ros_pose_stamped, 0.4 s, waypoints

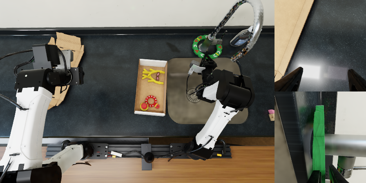R 500 -384 20, 99 -8 -13, 13 0 99, 12. L 326 273 192, 42 0 -91, 0 -100 0, 61. Camera 90 1 780, 26 1 -96, 0 -100 -1
right_pose: {position: {x: 0.4996, y: -0.3837, z: 0.0196}, orientation: {x: 0.549, y: 0.513, z: 0.444, w: 0.488}}
right_gripper: {position: 0.0117}
left_pose: {position: {x: 0.3262, y: 0.2726, z: 0.1922}, orientation: {x: -0.976, y: -0.001, z: -0.217, w: 0.001}}
left_gripper: {position: 0.0610}

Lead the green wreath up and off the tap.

right_pose: {position: {x: 0.5005, y: -0.3958, z: 0.0420}, orientation: {x: 0.543, y: 0.501, z: 0.451, w: 0.501}}
right_gripper: {position: 0.0000}
left_pose: {position: {x: 0.3260, y: 0.2727, z: 0.1920}, orientation: {x: -0.976, y: 0.000, z: -0.216, w: 0.001}}
left_gripper: {position: 0.0606}
